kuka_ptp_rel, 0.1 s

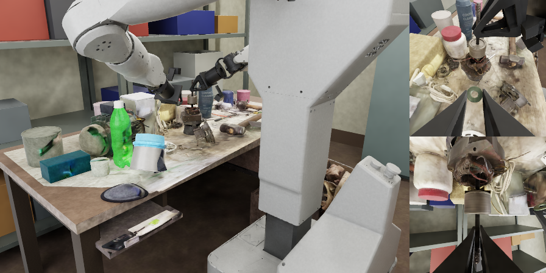R joints -48 -49 89 119 102 6 53, 516 -42 199, 79 29 -54, -33 95 2, 8. L joints 51 60 -87 -108 49 12 17, 485 73 167, 25 -78 -57, -95 -31 -1, 25. Camera -489 942 463, 65 -69 -32, -73 -69 0

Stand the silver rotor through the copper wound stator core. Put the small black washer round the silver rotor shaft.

R: PTP_REL {A1 0.10, A2 0.22, A3 0.09, A4 -0.19, A5 0.13, A6 -0.10, A7 0.06}
R: GRIP(0.0)
L: GRIP(21.7)
